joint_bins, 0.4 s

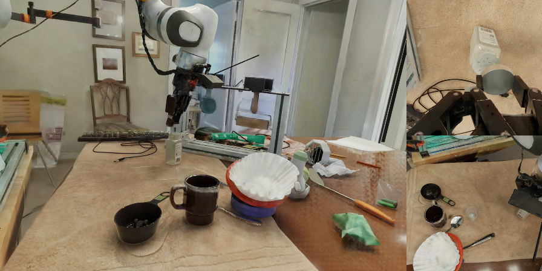R joints -39 25 48 -126 -10 134 -119, 499 121 146, -18 19 -96, -72 -70 -1, 42. Camera 209 -652 295, 45 86 -22, 89 -45 7

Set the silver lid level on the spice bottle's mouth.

132 132 126 133 125 127 131 4
